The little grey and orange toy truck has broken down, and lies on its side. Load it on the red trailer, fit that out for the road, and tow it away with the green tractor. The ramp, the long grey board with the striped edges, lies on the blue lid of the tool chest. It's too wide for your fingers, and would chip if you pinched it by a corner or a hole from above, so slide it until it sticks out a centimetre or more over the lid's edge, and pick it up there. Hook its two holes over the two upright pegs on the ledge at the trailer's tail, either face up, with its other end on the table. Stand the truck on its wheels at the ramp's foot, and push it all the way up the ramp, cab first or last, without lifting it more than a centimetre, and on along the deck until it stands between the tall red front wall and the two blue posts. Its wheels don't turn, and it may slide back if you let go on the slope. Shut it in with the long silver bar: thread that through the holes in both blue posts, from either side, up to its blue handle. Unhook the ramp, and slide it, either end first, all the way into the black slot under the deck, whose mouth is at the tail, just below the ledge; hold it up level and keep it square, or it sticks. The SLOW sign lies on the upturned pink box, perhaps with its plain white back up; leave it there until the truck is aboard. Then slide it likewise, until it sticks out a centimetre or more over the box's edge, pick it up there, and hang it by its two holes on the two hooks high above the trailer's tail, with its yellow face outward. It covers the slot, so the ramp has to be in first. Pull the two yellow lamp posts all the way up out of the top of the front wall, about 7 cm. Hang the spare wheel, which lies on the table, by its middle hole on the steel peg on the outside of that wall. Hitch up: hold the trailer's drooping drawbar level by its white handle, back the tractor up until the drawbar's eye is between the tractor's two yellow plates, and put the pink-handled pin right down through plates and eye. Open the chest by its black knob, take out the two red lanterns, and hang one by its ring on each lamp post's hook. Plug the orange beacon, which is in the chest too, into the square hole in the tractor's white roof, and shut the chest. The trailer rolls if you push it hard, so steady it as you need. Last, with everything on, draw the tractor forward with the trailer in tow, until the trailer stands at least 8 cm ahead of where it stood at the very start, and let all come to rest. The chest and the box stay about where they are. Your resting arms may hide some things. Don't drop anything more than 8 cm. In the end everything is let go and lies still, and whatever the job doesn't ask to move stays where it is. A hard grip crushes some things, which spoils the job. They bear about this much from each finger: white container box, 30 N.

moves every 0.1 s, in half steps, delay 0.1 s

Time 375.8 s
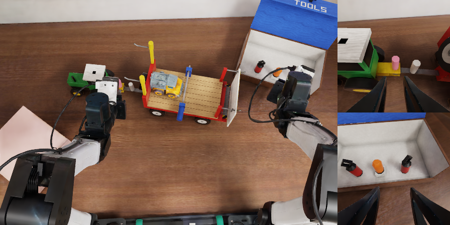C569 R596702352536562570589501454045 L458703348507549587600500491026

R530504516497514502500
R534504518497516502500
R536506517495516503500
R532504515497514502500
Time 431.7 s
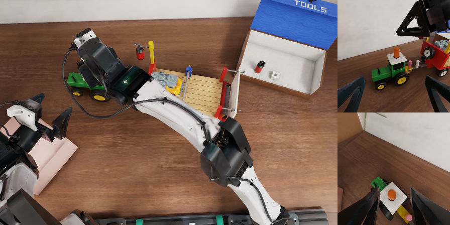C569 R444668359447552567579500562045 L424677327545516588589501455089

R575390521508518512500
R566406523507516510500
R575420521506518508500
R577432517505518507500
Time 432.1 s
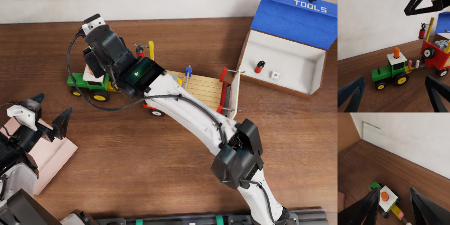C569 R453658361450550571582502557045 L424677327545516588589501455089

R589432517503520505500
R575432514506516505500
R578428512507516507500
R583432509506516505500
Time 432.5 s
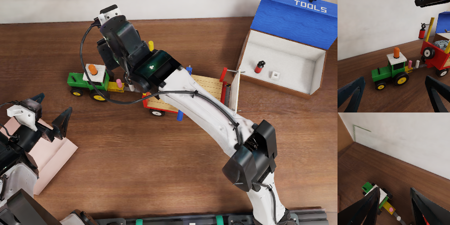C569 R462653363454550573586503552045 L424677327545516588589501455089

R592430507505518504500
R576436509505516504500
R578436507506516505500
R583442504505516504500
